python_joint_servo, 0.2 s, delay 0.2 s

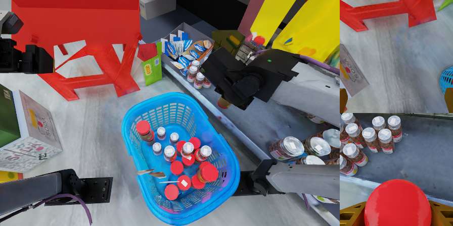R joints 40 78 67 -66 43 76, 272 -230 327, 57 -42 -71, -64 -76 -6, 51. L joints 12 77 98 -83 6 11, 277 350 435, 47 0 -88, -2 -100 -1, 93. Camera -13 8 694, 49 -4 -87, -4 -100 2
right.servo_j([0.691, 1.357, 1.166, -1.150, 0.757, 1.329])
right.gripper.move(0.051)
left.servo_j([0.202, 1.345, 1.710, -1.451, 0.097, 0.197])
left.gripper.move(0.093)

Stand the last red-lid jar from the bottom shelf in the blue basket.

right.servo_j([0.987, 1.559, 1.463, -1.256, 0.757, 1.268])
right.gripper.move(0.010)
